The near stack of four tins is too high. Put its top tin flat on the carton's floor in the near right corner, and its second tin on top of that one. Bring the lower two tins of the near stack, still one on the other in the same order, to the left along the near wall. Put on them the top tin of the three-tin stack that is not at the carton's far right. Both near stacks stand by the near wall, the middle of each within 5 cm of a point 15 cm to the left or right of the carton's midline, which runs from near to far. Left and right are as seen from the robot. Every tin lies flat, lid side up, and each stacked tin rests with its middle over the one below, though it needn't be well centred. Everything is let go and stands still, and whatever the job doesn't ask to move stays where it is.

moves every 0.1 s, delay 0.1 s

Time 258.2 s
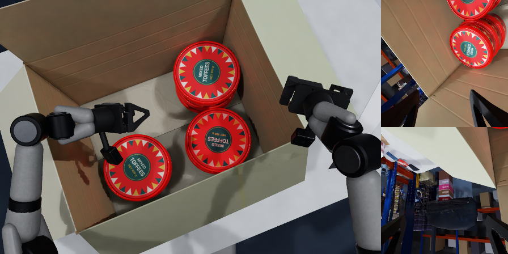C580 R572685310517571568403501523089e577656194 L471707299569565532428566520056e416694213

L472488506514495490500
L470490503514494491500
L468490501514493491500
L481497499507496494500e488513484
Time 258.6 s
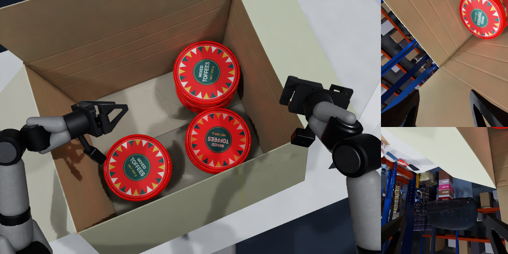C580 R572685310517571568403501523089e577656194 L458698301574543552436570532056e408707207

L479500496505495495500e486509480
L473492492509493494500
L471492493508493494500
L474504491504494494500
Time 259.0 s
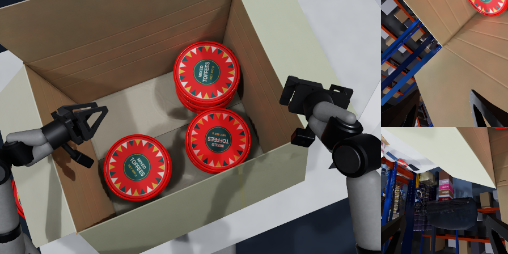C580 R572685310517571568403501523089e577656194 L448695300571533562438570534056e404712199

L473502486505493492500
L468499484506492492500
L470506483503493493500
L471508481500493493500
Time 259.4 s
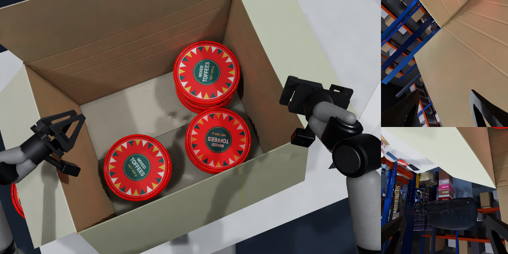C580 R572685310517571568403501523089e577656194 L435694293566519572442574534056e401722189

L472507481500492494500
L484506488500496497500
L484508487499496496500
L477507481499494495500
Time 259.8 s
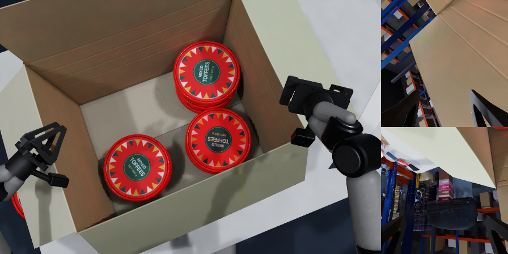C580 R572685310517571568403501523089e577656194 L426695288561516578443577529056e401730183

L472508477499493494500
L484511486498497496500
L484511485499496496500
L479510479499494495500
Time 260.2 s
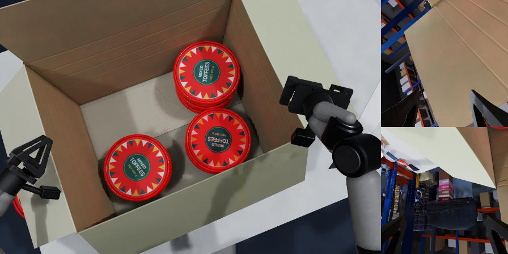C580 R572685310517571568403501523089e577656194 L417698280555513583445580524056e403737176

L474514475498493494500
L484514485498496496500
L485512484498496496500
L481513478498494495500
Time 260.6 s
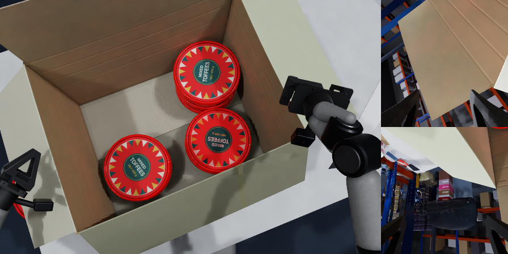C580 R572685310517571568403501523089e577656194 L410702274550512586448583518056e405743171

L476517474498493494500e514522483
L485516484498496496500e510516491
L485512483499495496500
L482513477499494496500
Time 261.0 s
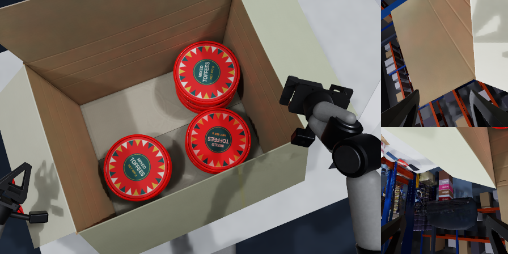C580 R572685310517571568403501523089e577656194 L402707265543512590451587512056e409750165

L479519473498493494500
L487517483498495496500
L486514482498495496500
L484516478498494495500
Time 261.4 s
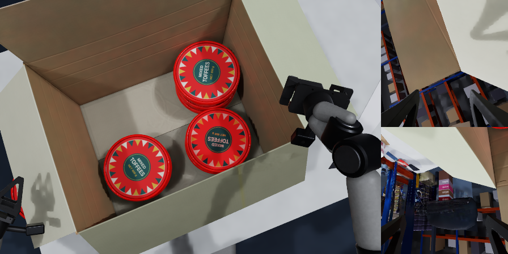C580 R572685310517571568403501523089e577656194 L396713258537512592456589506056e413754159

L480520473498492494500
L486517482498495496500
L487515481498495496500
L486517477498494496500
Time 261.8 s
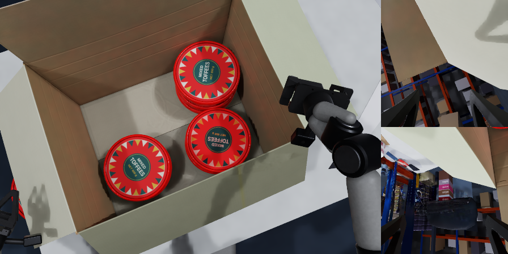C580 R572685310517571568403501523089e577656194 L390719250529513595461592500056e418757152

L482522472498492494500
L488517482498495496500
L489515481498495496500
L488518477498494496500
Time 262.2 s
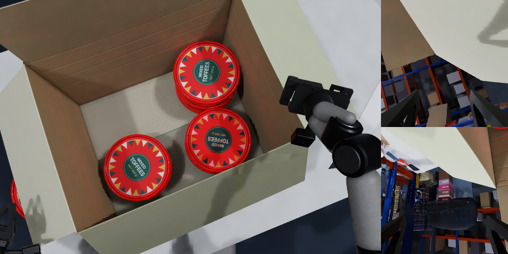C580 R572685310517571568403501523089e577656194 L385726243523514596466594495056e422760147

L484524472497492494500
L489518481498494496500
L490516482498494496500e514509497
L489520479498493496500e517511497
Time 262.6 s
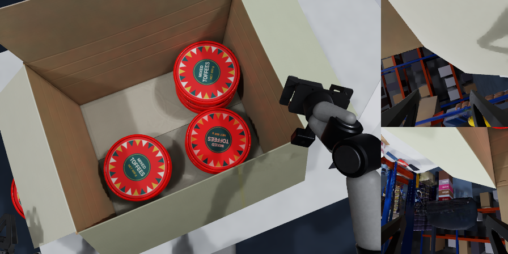C580 R572685310517571568403501523089e577656194 L380735234515518597473595487056e428762143

L486524474498492495500
L490515482499494496500
L492520484497494496500
L491526482496493496500
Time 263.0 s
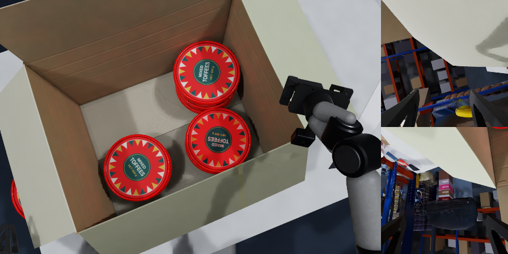C580 R572685310517571568403501523089e577656194 L377741227508518598479597484056e433766141

L490532477496492495500e520511500
L493521484498494496500e514509503
L495520487498494496500
L496525487497494496500
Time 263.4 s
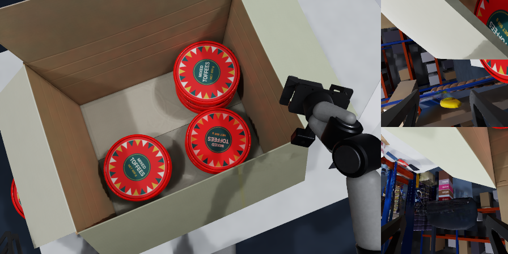C580 R572685310517571568403501523089e577656194 L374752221501523597487596477056e439768140

L495534484495493495500
L497522489497495497500
L501524490496496497500e514507505
L503531488495495496500
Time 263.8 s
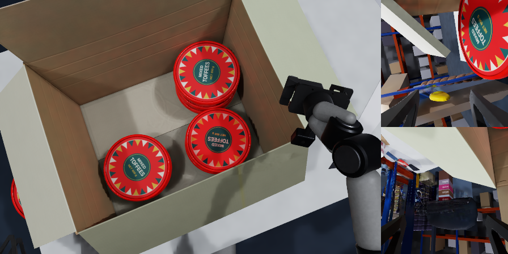C580 R572685310517571568403501523089e577656194 L373761217495528596492596472056e443770141

L502537487494494494500
L502524492497497496500
L506523493496498497500
L510529491494497497500
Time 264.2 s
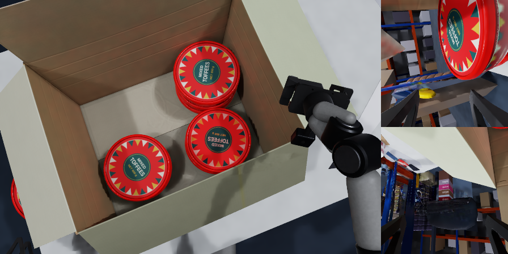C580 R572685310517571568403501523089e577656194 L373772213492534594499594465056e449773142

L513534491493497496500
L510523494495499498500
L511517496496500499500
L512516498496500499500
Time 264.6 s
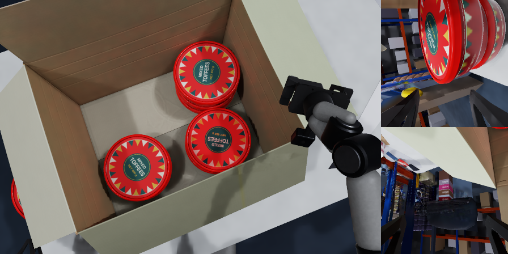C580 R572685310517571568403501523089e577656194 L377782211490542590504591459056e454774142

L513517497496500499500
L511514497496500499500
L509510498497500499500
L507508498497500499500
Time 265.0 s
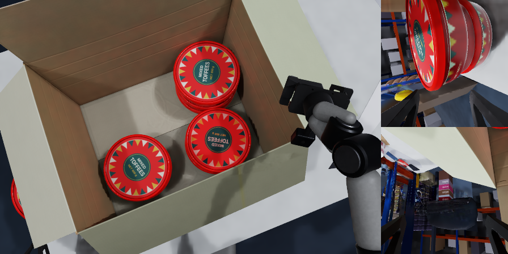C580 R572685310517571568403501523089e577656194 L380788210490546588505589454056e458775143

L506508498
L505507498
L505506499499500500500
L505505500499501500500
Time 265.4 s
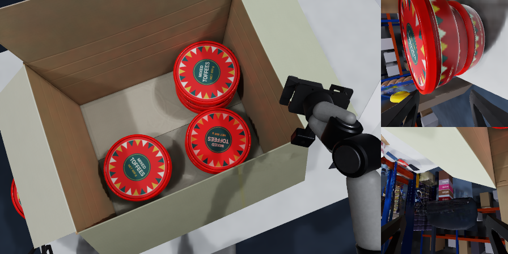C580 R572685310517571568403501523089e577656194 L382790209490549587506587452056e460776143

L506505500499501500500
L505503500
L503501500
L502500501
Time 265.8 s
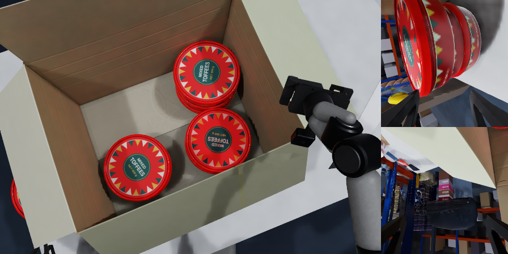C580 R572685310517571568403501523089e577656194 L383792209491550586506587451056e461776143

L502500501
L502500501
L502500500
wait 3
L501502515498498499500
L502505530497496499500
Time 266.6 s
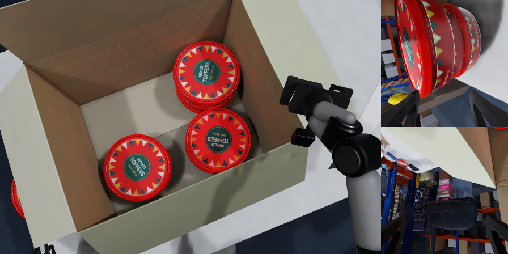C580 R572685310517571568403501523089e577656194 L384792210491551586506586450057e461776144

L501502526499497500500
L498501523500497500500
L496506523498496499500
L496505528
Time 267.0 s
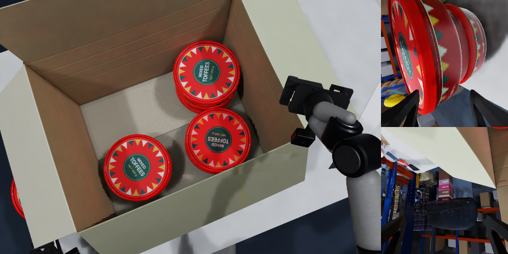C580 R572685310517571568403501523089e577656194 L385795220488554584508584447057e463778152

L496501529
L495508515e497501508
L497515505e499500502
L497525492
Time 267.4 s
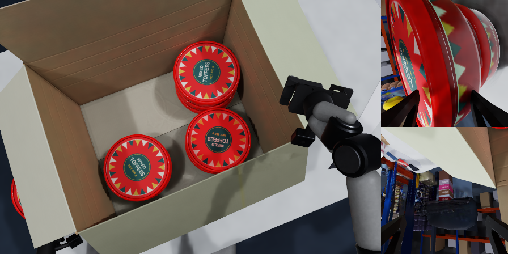C580 R572685310517571568403501523089e577656194 L384797230488553584507585447057e463779159

L499530485
L500527478497499499500
L501524471495498498500e503498478
L501522467494498497500e503497472
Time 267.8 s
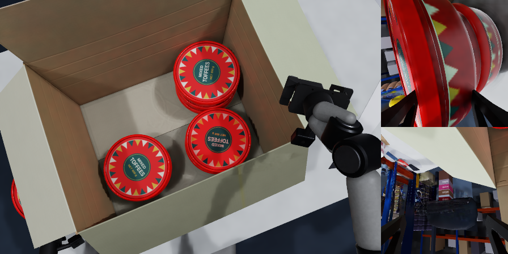C580 R572685310517571568403501523089e577656194 L384799228488547588505588454059e463779157

L501520466493498497500
L499510483493498498500
L498502497494497498500
L497495500495498499500
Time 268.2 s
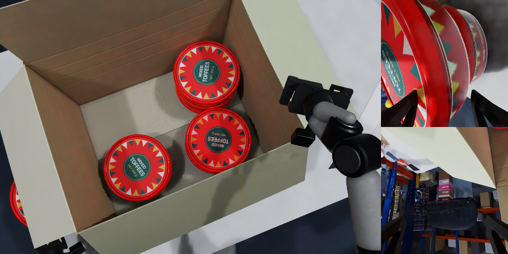C580 R572685310517571568403501523089e577656194 L385800223488550586506587451059e464778152

L498492497497498499500
L498495491504498500531
L498496489512499501531
L497500493517499502518
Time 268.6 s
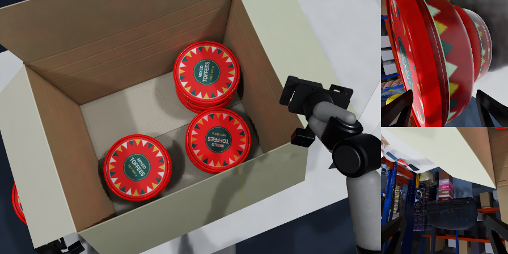C580 R572685310517571568403501523089e577656194 L385797223488547587507588453079e464778152

L497505499515498501500
L498501504512499501500e499500497
L498500501510499501500e497499486
L497506494507499501500
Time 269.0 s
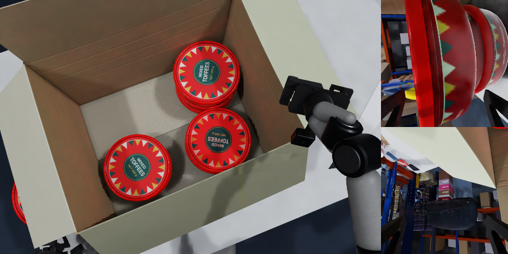C580 R572685310517571568403501523089e577656194 L386798223487529595506596472088e465779155

L496505493508499502500
L497506497508499501500
L497503498505499500500
L496501497e497499492
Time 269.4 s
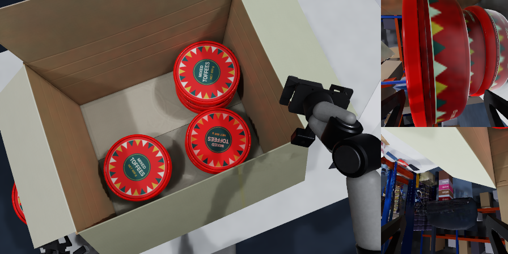C580 R572685310517571568403501523089e577656194 L386800222486518597504598483088e465779152

L496500497e497499492
L496499497
L496498498
L496497499
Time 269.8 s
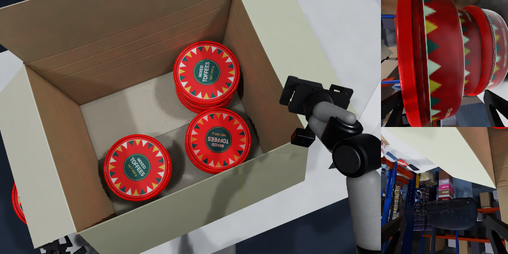C580 R572685310517571568403501523089e577656194 L386801221486519597504598482088e464778151

L497498499
L498499500
hold
hold
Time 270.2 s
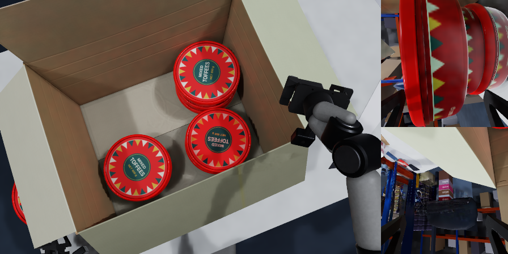C580 R572685310517571568403501523089e577656194 L385800221485518597504598483088e464778151

hold
L499501511
L497501522502500501500
L498502530
L498501530502501500500
L498502518
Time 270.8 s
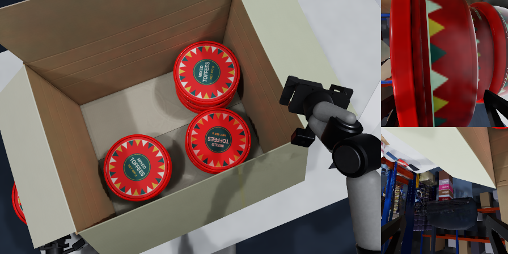C580 R572685310517571568403501523089e577656194 L384800229485515598503599485088e462779154

L499502507500500500460
L500501501500500500460
L501499501500500500460
L501496501500500500460
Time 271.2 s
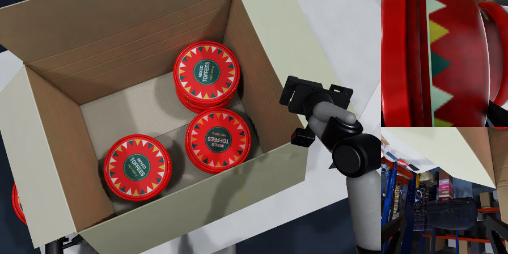C580 R572685310517571568403501523089e577656194 L383800232485515598503599486061e461779156

L501494501500500500460
L501492500500500500460
L501489500
L501487500
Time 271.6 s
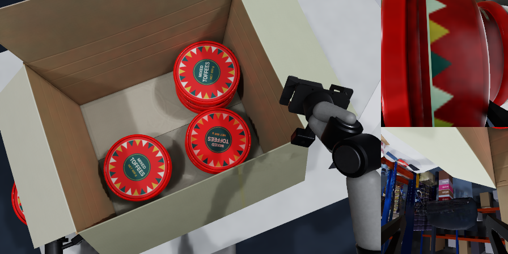C580 R572685310517571568403501523089e577656194 L383799232485517597504599484061e462779156

L500482497
L499476493
L499479496503501501490e499499492
L501482502505501502490e498499494
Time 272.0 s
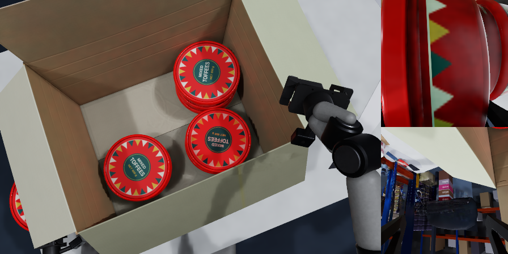C580 R572685310517571568403501523089e577656194 L382797228484520597506598481061e463779155

L502485507505501502490
L502484508505502502490
L501483507505502502490
L501483507505501502490
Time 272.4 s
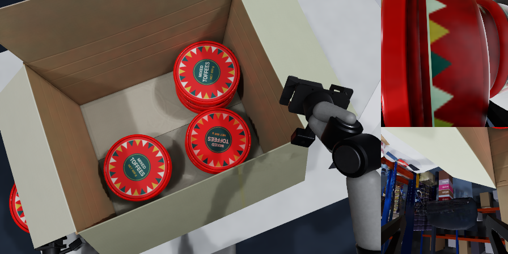C580 R572685310517571568403501523089e577656194 L383797228484520597506598481061e463779153

L501486506505501502490
L501491505504501501490
L500497502
hold
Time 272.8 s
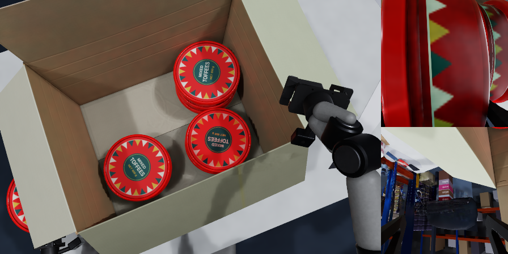C580 R572685310517571568403501523089e577656194 L383793229485515598503599485061e462779154

hold
L488494494500497499490
L476488487500494499490
L467484482499491500490
L466484481499491500490
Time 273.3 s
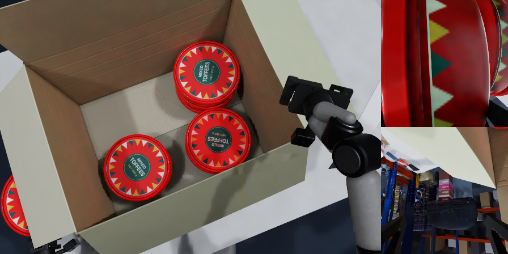C580 R572685310517571568403501523089e577656194 L377790227480515597506599486061e460778154

L470485482499493499490
L469484482499493499490
L480489488499495500490
L475485486499494500490
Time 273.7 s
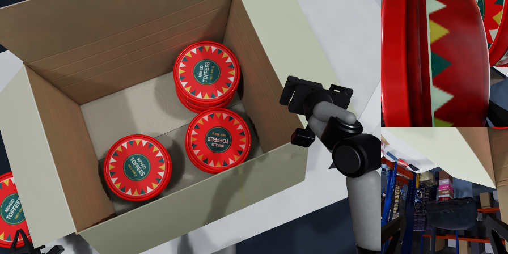C580 R572685310517571568403501523089e577656194 L366784220471516594508599486061e456777152

L465478481499493499490
L455464476499491500490
L459458480500493500490
L473454491501499500490
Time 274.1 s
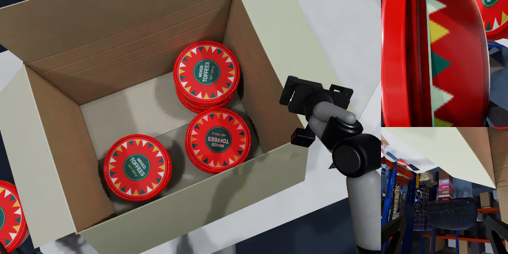C580 R572685310517571568403501523089e577656194 L352774213463517591512598487061e449775150

L479450495502501501490
L492446503503505503490
L502446510504509504490
L514450517503512504490
